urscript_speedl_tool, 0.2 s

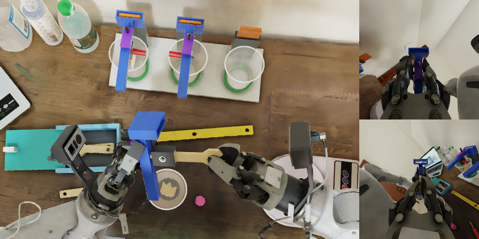R 52 698 54, -90 -12 41, 22 71 67, 4. L -63 708 81, 46 -67 58, -21 -72 -66, 19. Camera 1007, 0 99 16, 100 0 0

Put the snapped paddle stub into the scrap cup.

speedl(in_tool([0.003, 0.001, -0.008, 0.00, 0.00, 0.00]), a=5) # right
rq_move(255) # right
speedl(in_tool([0.000, 0.000, 0.000, 0.00, 0.00, 0.00]), a=5) # left
rq_move(255) # left
